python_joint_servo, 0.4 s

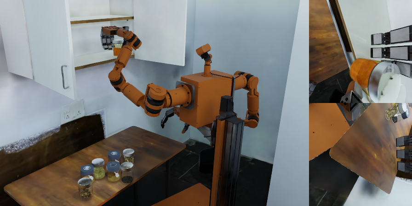R joints 95 -72 -124 -93 127 21 -109, 344 -52 165, -14 10 -98, -99 -5 14, 114, tips -129 -30 147, -223 -160 112, -204 -195 107, -176 -221 95. L joints -22 79 -33 -66 -26 67 -46, 689 262 788, -7 -16 -98, 72 67 -16, 54, tips -129 53 135, -170 138 122, -119 142 128, -91 164 116. Torso joints 631. Base. Head 28 33. Camera -1213 1284 1128, 77 -54 -34, -58 -82 0
right.servo_j([1.660, -1.263, -2.156, -1.620, 2.214, 0.375, -1.906])
right.gripper.move(0.114)
right.move_thumb(-0.129, -0.030, 0.147)
right.move_index(-0.223, -0.160, 0.112)
right.move_middle(-0.204, -0.195, 0.107)
right.move_ring(-0.176, -0.221, 0.095)
left.servo_j([-0.376, 1.373, -0.573, -1.144, -0.456, 1.171, -0.810])
left.gripper.move(0.054)
left.move_thumb(-0.129, 0.053, 0.135)
left.move_index(-0.170, 0.138, 0.122)
left.move_middle(-0.119, 0.142, 0.128)
left.move_ring(-0.091, 0.164, 0.116)
torso.move(0.631)
base.move(0.000, 0.000, 0.000)
head.move(0.488, 0.575)

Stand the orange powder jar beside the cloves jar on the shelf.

right.move_middle(-0.205, -0.196, 0.107)
right.move_ring(-0.175, -0.220, 0.096)
left.servo_j([-0.375, 1.384, -0.567, -1.065, -0.470, 1.098, -0.782])
left.gripper.move(0.052)
left.move_thumb(-0.130, 0.053, 0.135)
left.move_ring(-0.091, 0.163, 0.116)
base.move(0.000, 0.000, -0.001)
head.move(0.485, 0.574)
